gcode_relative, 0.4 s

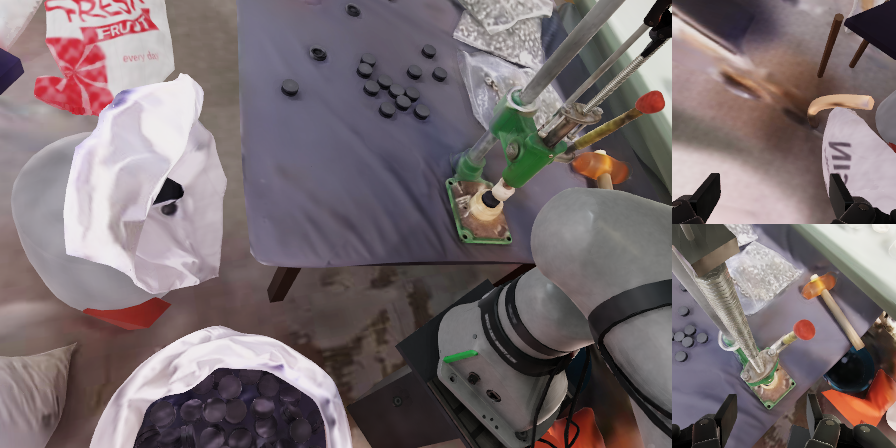R 152 -645 443, 10 -44 -89, -95 -31 4, 61. L 349 534 395, 47 0 -89, -1 -100 0, 89. Camera 84 5 690, 26 -50 -82, -56 -77 29

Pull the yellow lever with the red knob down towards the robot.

T1 G91 G1 X-23.7 Y-41.0 Z-1.5 A9.6 B-3.3 C12.6 S61.0
